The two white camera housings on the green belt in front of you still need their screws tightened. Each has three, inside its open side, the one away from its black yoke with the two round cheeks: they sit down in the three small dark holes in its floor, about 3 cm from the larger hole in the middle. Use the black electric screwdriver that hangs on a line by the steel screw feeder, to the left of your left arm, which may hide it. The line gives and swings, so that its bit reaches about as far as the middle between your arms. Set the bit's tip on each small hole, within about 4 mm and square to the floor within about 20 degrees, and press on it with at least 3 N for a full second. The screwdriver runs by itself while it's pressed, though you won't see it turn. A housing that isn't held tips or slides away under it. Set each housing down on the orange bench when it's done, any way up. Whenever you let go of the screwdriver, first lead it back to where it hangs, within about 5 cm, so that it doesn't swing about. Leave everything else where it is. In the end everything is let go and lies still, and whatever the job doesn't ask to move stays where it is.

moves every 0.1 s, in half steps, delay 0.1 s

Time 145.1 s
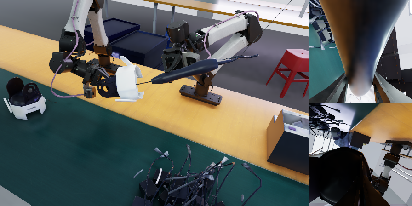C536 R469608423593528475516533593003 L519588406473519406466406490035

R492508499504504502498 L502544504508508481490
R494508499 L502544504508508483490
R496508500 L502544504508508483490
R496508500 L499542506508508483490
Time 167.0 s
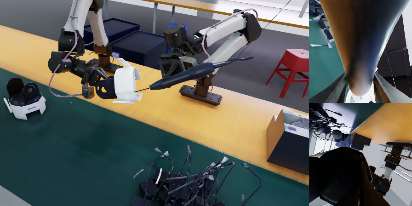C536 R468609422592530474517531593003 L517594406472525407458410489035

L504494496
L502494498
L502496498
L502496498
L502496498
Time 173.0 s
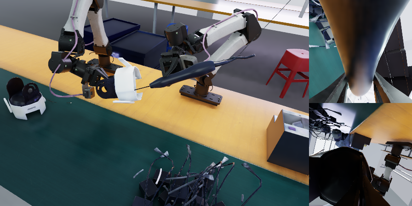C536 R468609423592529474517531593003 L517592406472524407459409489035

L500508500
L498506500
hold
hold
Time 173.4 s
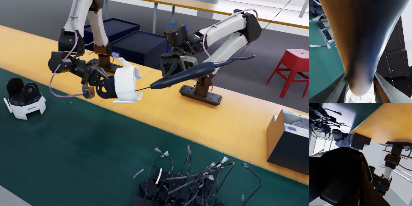C536 R468609423592529474517531593003 L518593406472524407459410489035

L494504501
L490504503
L490502503
L492498503
L494496503
L494494503
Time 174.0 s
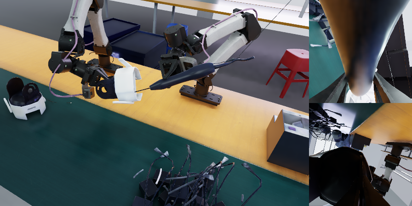C536 R468609422592530474517531593003 L517594406473525407459410488035

L494494503
L494494503
L494494503
L494494503
L489494505
L487494507
L483494506
L481492508
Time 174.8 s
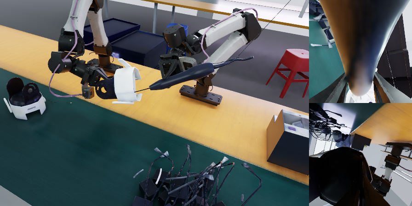C536 R467609422592530473517531593003 L517594406473525407459410488035

L479490508
R504496502 L477488508
R506496503 L479486506498504504490
R506496503 L479484506500506504490
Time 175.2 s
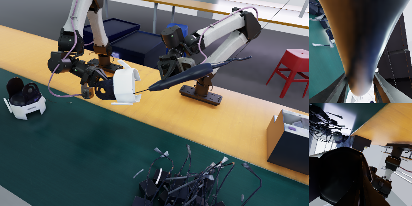C536 R467610422591531473517531593003 L516596407475525407457410487035

R506494503 L481482506499506506490
R506494503 L482480504499506506490
R506494503 L482480504499506506490
R506494503 L481480506499506506490
R506494503 L482480504499506506490
R506494503 L482480504499506506490
R506494503 L482480504499506506490
R504494502 L488480501499506506490
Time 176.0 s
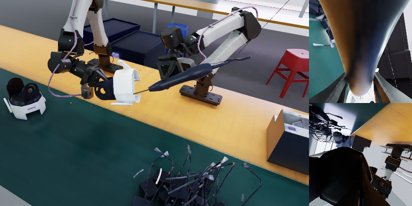C536 R467610422591531473517531593003 L516596407475525407457411487035

R504494502 L494480497499506506490
R504494502 L499480494500506504490
R504494502 L503484492500506504490
L505482494498508504490
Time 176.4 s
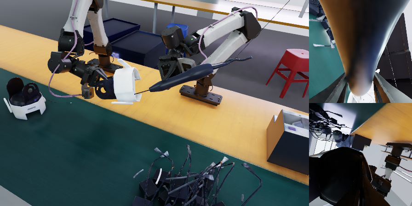C536 R467609422592529473517532593003 L517596406475526407458410486035

L505484494498508502490
R496504498 L507488495498506502490
R494506497 L500490496
R492508495502504504498 L498492498
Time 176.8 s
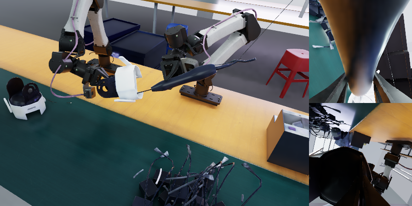C536 R469608423593527475516532593003 L519595405474526407459410486035

R490508495502504504498 L496492500
R492508495502504504498 L496492500
R492508495502504504498 L496492500
R492508495502504504498 L498490500
R492508495502504504498 L496492500
R492508495502504504498 L496492500
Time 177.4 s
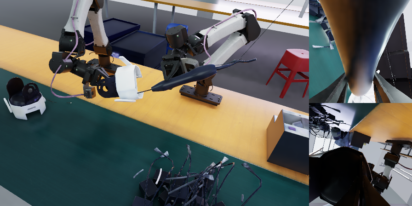C536 R469608423593527475516532593003 L519595405473526407459410487035

R492506495 L498494500
R494506497 L498494500
R496504498 L500496498
R498504498 L502496498
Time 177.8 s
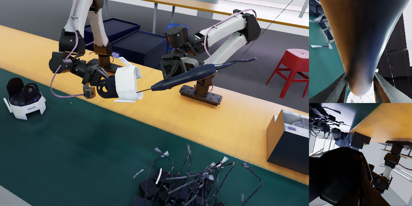C536 R468608423592528474516531593003 L518595405472525408458410488035

L502498498
L504498498
L504498498
L504498498
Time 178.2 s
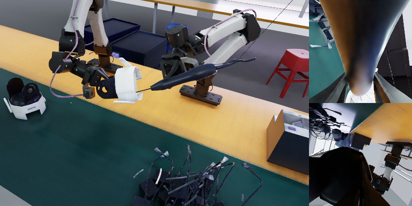C536 R468609422592529474517532593003 L518594405471525408458410488035

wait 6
L500502498502502502490
L496504496504504502490
L492508495508508505490
L488512495509510507490
L484510499509512507490
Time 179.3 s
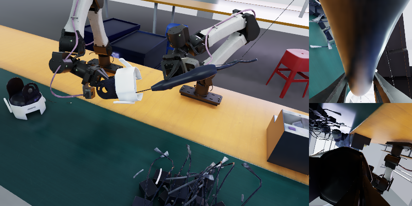C536 R468609423592529474517531593003 L519594404471526408459410487035

L482508504507512507490
L479508508508512505490
L479508510506512505490
L479506510506512505490
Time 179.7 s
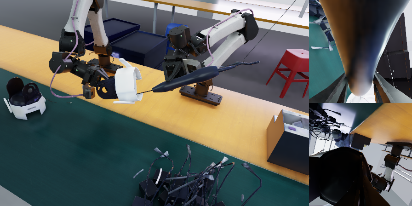C536 R468609423592529474517531593003 L520595403472527408460410486035

L479508510506512505490
L481506508506510505490
L485506507506508503490
L489504505504506502490
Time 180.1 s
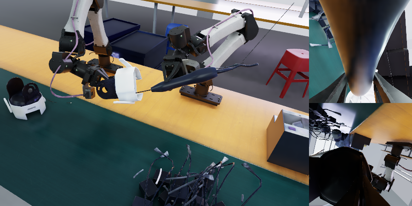C536 R468609423592529474517531593003 L518595403469527409461409486035

L494504503
L494502503
L494502503
L496502504
L496500502
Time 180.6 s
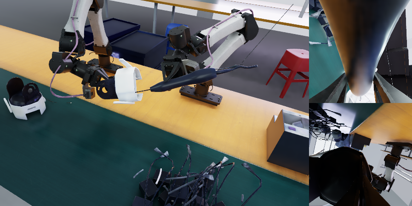C536 R468609423592529474517531594003 L518595403468528410461409486035

L496500502
L496500502
L496500502
L492504497504508502490
L488508495508514503490
L486508499508516503490
L484504504504514500490
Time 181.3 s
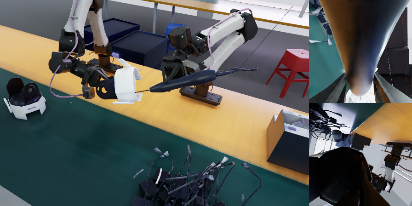C536 R468609422592529473517531593003 L518596403465530411462409484035

L485490527491504493490
L488480543481494488490
R504498502 L492480537481492488490
R512494503496496498498 L502484518485492491490
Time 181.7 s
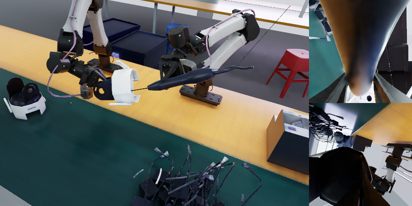C536 R465610422591531471519530593003 L515595407464528411460409488035

R520490504496492498498 L510488499490492495490
R520488504494492497498 L511488495492492495490
R520488504494492497498 L511488495492492495490
R520488504494492497498 L511488495492492495490
R518488504494494495498 L511488495492492497490
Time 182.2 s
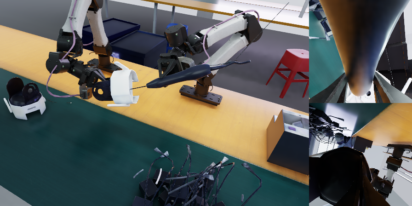C536 R465611422590531471520530593003 L515595409465527410459409489035

R518488504494494495498 L511486495492492497490
R518488504496494496498 L509486495492494497490
R518488504496494496498 L509488495492494497490
R518488506496494496498 L509488495492494497490
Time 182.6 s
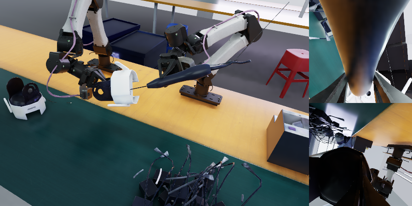C536 R465611422590531471520530593003 L515595409465526410459409489035

R518488506496494496498 L520486502494490497490
R518488506496494496498 L533482509494488497490
R518488506496494496498 L545482514494486495490
R512488503496494496498 L551478515494484497490
R506488501496496496498 L541480494494484497490
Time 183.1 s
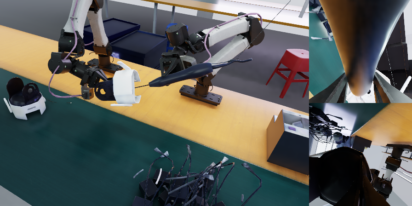C536 R467611422591531472518530594003 L517595411465527410459410489035

R502488500 L533482471494482497490
R498490498 L528482456492482497490
R496494498 L522478454492484497490
R492496495 L516474459490486499490
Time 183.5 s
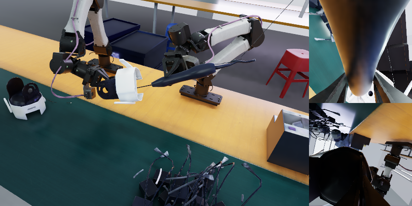C536 R469609423592529474517531594003 L519595410466529410459410486035

R492498495 L511472471488488501490
R492498495 L506472480488490501490
R492498495 L505476484488490501490
R494500495 L507480487488488499490
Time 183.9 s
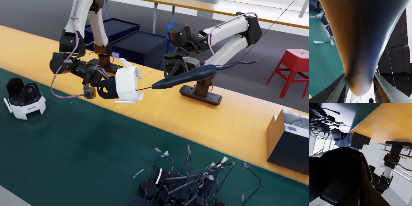C536 R469609423592528474516531594003 L519595407467529410459410486035

L507482489490488499490
L507484489490488499490
L505486488490488499490
L505486490490488499490
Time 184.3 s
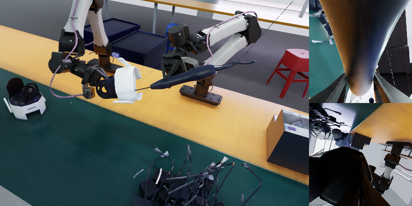C536 R468609423592528474517531593003 L518595407467528410459410487035

L509486491490488499490
L511486491490488499490
L513484491492490501490
L513484491492490501490
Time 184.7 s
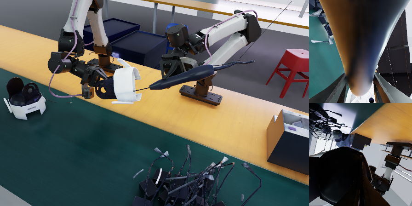C536 R467609423592529473517531593003 L517595407468528410458410487035

L513484491492490501490
L511486491492490499490
L511486491492490499490
L513484491492490501490
L513484491492490501490
L513484491492490501490
L523476490492490501490
L535470489492490499490
L533474489492490499490
L529476489492490497490
R496502502 L525482488492488495490
R496502502 L523484486492486495490
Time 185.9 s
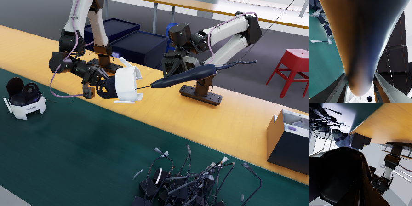C536 R468609422592529474516532593003 L518594407466528410460409487035

R496502502 L523484486492486495490
R496502502 L523484486492486495490
R496502502 L523484488492486495490
R496502502 L521486490492488495490
R498504502 L521490490492488495490
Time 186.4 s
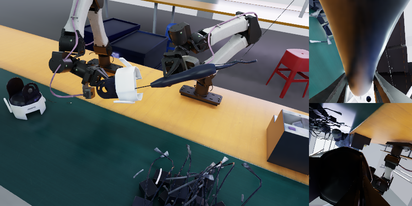C536 R468609422592529474516532593003 L518593407466527410460409488035

R498504502 L519492492494490495490
R500502502 L515494493496492498490
R500502504 L511496495498494500490
R500502504 L504498498
